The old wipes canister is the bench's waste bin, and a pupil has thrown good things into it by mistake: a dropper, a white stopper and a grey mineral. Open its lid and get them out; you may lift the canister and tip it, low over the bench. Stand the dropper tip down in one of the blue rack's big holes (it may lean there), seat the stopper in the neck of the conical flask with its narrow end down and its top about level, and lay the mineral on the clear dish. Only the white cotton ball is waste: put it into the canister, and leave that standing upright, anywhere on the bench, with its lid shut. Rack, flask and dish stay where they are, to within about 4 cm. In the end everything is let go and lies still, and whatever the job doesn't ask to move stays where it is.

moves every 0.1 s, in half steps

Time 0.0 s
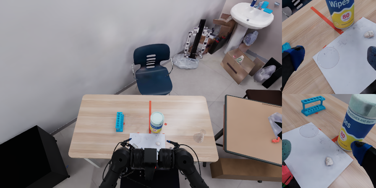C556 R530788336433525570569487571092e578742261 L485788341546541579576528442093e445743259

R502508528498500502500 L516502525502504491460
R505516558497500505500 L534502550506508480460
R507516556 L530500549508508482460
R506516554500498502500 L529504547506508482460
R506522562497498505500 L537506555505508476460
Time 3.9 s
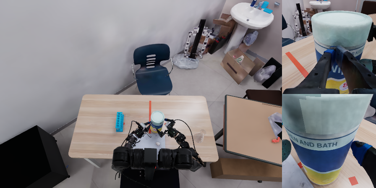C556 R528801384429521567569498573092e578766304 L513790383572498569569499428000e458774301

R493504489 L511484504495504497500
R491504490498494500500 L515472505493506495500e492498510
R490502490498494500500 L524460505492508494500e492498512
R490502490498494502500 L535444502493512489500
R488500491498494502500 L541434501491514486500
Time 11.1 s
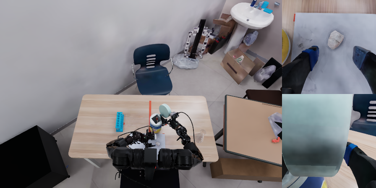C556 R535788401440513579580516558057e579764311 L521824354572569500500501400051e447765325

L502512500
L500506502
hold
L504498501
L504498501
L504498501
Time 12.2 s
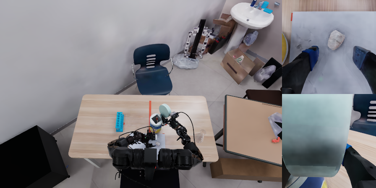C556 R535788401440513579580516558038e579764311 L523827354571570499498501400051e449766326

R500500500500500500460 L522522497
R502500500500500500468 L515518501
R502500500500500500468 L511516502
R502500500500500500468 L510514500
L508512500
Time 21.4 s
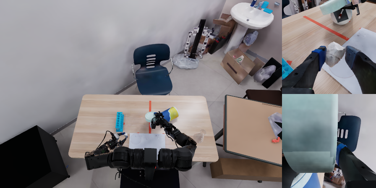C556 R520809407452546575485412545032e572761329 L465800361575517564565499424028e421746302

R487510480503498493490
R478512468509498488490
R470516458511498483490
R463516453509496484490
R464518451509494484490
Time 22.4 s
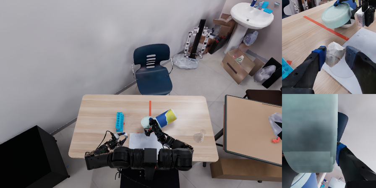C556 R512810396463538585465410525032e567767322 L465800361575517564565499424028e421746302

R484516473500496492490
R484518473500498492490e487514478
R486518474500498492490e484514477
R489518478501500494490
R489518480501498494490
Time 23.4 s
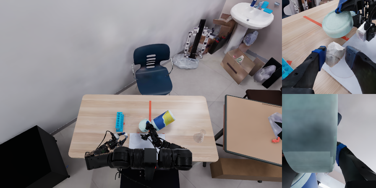C556 R507813390468532589453413514032e561770318 L465800361575517564565499424028e421746302

R489522478502498491490
R491522478502498491490
R491524478502500489490
R491524478504500489490
R489526478505500487490
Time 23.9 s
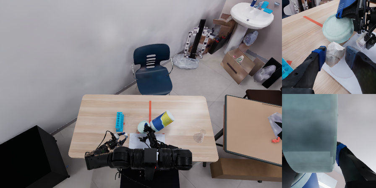C556 R504815387471527592446416508032e557771318 L465800361575517564565499424028e421746302

R491526478505498487490
R501522506500500492490
R514516534
R525510556
R538500567
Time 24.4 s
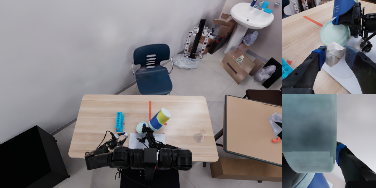C556 R501818390468529590443418506032e552771320 L465800361575517564565499424028e421746302

R541496573502506498490
R536498570
R535496570
R536496568
R539486555494504508490
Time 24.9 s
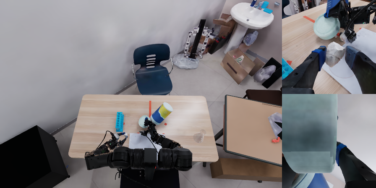C556 R505818403468529590443418507032e549768327 L465800361575517564565499424028e421746302

R541478544484504518490
R543470537479504523490
R545468537477506526490
R547470536477504526490
R549474536477504526490
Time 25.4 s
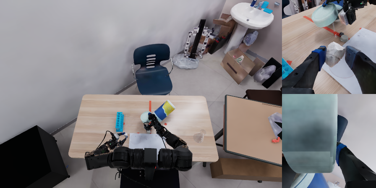C556 R511813410460540582464410526032e558766330 L465800361575517564565499424028e421746302

R539484526489504513490
R538488524490506509490
R536490523485504514490
R534490523485502514490
R526494517493502506490
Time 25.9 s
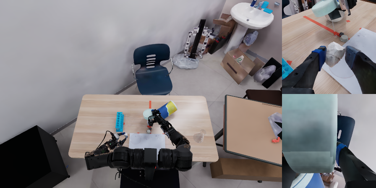C556 R516810415455544578476410537032e561763332 L465800361575517564565499424028e421746302

R524496515495502503490
R524498513491502506490
R524498513490502509490
R524498513490502509490
R524498513491502506490
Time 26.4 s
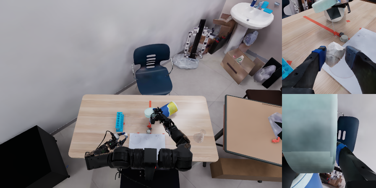C556 R519809417451545575484411543032e562762334 L465800361575517564565499424028e421746302

R521498512493502504490
R516500507
R511500504
R511500504
R511500504
R511500504
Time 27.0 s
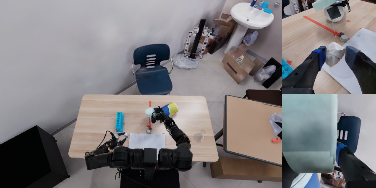C556 R520809418451546574486412545032e562761335 L465800361575517564565499424028e421746302

R511500504
R511500502
R511502502
R509500504
R507500503
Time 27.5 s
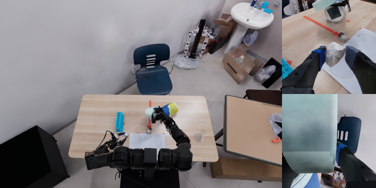C556 R520809418450546573485412546032e562761335 L465800361575517564565499424028e421746302

R507500503
R507500503
R507500503
R507500503
R505500503
R504500501
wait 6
R519490518497498503490
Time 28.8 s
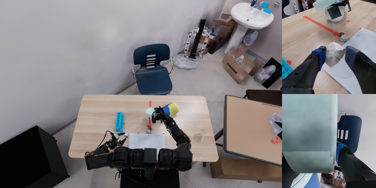C556 R521809418450547573485413546032e562761335 L465800361575517564565499424028e421746302

R539478536495498507490
R541480536495500505490
R515454531491502516490 L512492526502496500490
R487428524486498530490 L522486552502492500490
R465408525491498539490 L530474569503490497490
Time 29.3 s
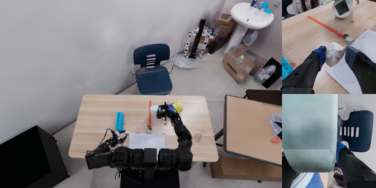C556 R530806422449554567495421561032e564756339 L466799367572519566568500426028e422747304

R444402523495498540490 L536472568503492495490
R428402517497496540490 L533474564505494497490
R417396515499496541490 L530476561505494497490
R429412514505496532490 L522482544503494497490
R425412511505496532490 L522482544503494497490
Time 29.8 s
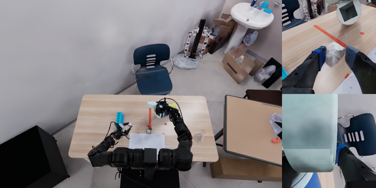C556 R522794423440549563515430569032e563756340 L472795381569517571572500430028e425752308

R418410509502500534490 L524482550502494498490
R424416507505498532490 L520482545503494497490
R414428499512496526490 L518484541504494499490
R413440495513500520490 L518488541502494500490
R408442490513500520490 L518484543502494498490
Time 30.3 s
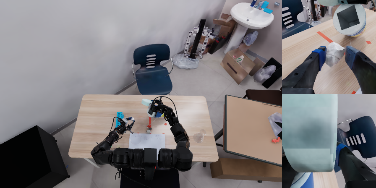C556 R510787423438544564526434570032e559758339 L477792391566515574574500433028e428755312

R421440494513496522490 L511488530
R434442497513498522490 L510490524502496500490
R445446502513502520490e489498505 L508492525
R442448499512500518490e487496507 L512490524502496498490
R441448495512494516490 L507492521e513514505
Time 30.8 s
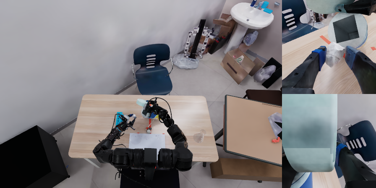C556 R500785421437540566531435569032e556759339 L480789396564514576576501435028e431757315

R451448499512496516490 L506494517
R453448501512496518490 L505496513
R451448499512496518490 L508502508500498500490
R453448501512498516490 L509496510
R455450500512498516490 L509496510
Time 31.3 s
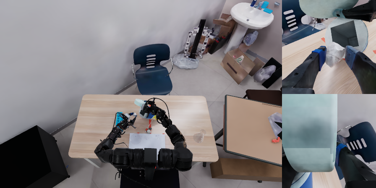C556 R496784420437538567534435569032e554760338 L481789399563514576577500436028e433759316

R457448500512496516490 L505496511
R463450500512496516490e496492509 L504498507
R467450501511496514490e498490511 L503500503
R472450504513494511490
R477450505511496512490
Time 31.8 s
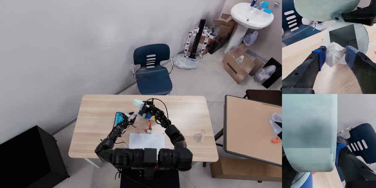C556 R494784419436537567535436569032e553760339 L481789400563513577577500437028e433759316

R477450507511496512490
R475450508513496511490
R481458506510496510490
R484474500506498507490
R489488498
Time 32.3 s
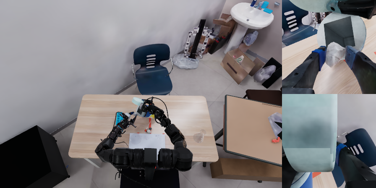C556 R492779420433531568536434566032e553759340 L481788400563513577577500437028e433759317

R496494499
hold
hold
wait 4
L514500515500510500490
L528500531498522500490
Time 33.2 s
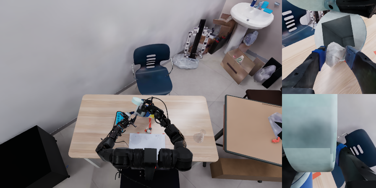C556 R491778420433530568537435566032e553759339 L483789402566514573574500433028e435759319

L520498526500516500490
L514500524500510500490
L521508518498512500490
L523504521500512500490
L514502517500508500490
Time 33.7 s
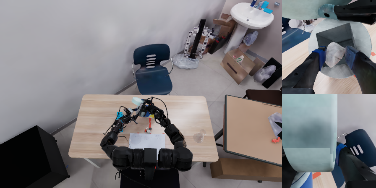C556 R491778420433530568537435566032e553759339 L488789408574514566566501425028e440759328

L511506512
L512508506
L513508503
L512506506e506492517
L512506508e506492517
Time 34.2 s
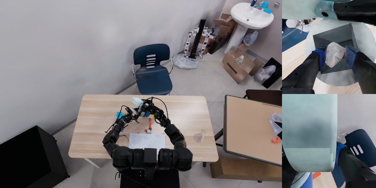C556 R491778420433531568537435566032e553759339 L491791410575515565565500424028e443759331

L510506506
L505504503
hold
hold
hold
hold
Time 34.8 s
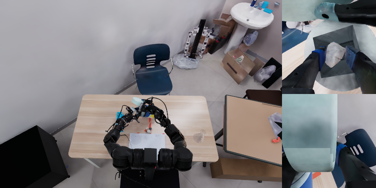C556 R491778420433531568537435566032e553759339 L492791410575514565566500425028e444759332

hold
L502502498500500500514
L502502498500500500510
L502500498500502500507
hold
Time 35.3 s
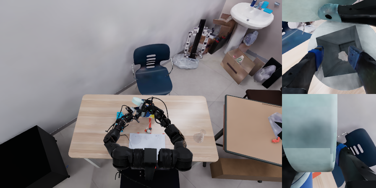C556 R492779420434531568537435566032e553759339 L491791411574514566566501425036e444758332

L503502497
hold
L479490482
L456480467
L447478467
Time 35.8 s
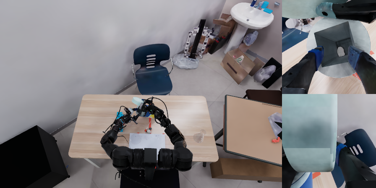C556 R492778420434530568538434565032e553759339 L487789406576515564564501423036e439757329

R506490501495504513490 L458494477502494498500
R515480503490510527490 L471508482502494498500
R521480503487512534490 L476518483500494500500
R525484502488512536490 L474522485498494502500
R523484503490512537490e513510487 L478528483499494504500
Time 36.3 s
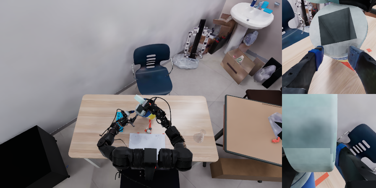C556 R495774421434520572558452566032e553762336 L482791401575513565566500425036e435757325

R521486501492512539490e511508487 L478530483499494504500
R518500496490508535490 L476522485e491492496
R521516495487508534490 L473518488500494502500e489492498
R522516499487510534490 L471520490501494504500
R518516498486510536490 L472514494502492502500
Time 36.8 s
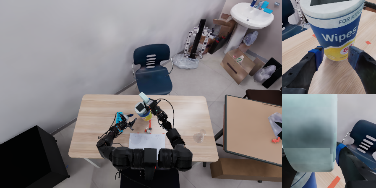C556 R500773422438506578575478562032e554764333 L480796397574513566567499426036e434757323

R513518493486508538490 L473522488500492502500
R513522493488508538490 L474520485500494502500
R513530495488508538490 L478514493
R511536493489508540490 L482506502
R506538492490506535490e492500500 L487500505
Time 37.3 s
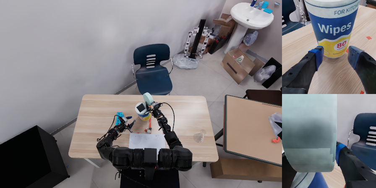C556 R505779422446494584584510554032e550766330 L477800394573514567568499427036e434757321

R500536490491502531490e495498503 L489498505
R498528492493500522490 L491498504
R499514496495500515490 L489498505
R495504497500496510490 L491498504
R493502497502494508490 L495498503
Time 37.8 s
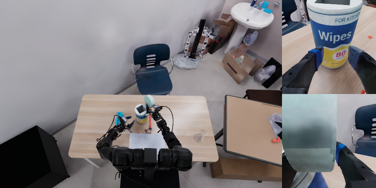C556 R505785421449492586583522551032e548766331 L476800394572515568568500427036e434757321

R495504497501496504490
R493508495
R491510496501496504490 Le498494509
R488512494500494502490 Le498492509
R490510494500494502490
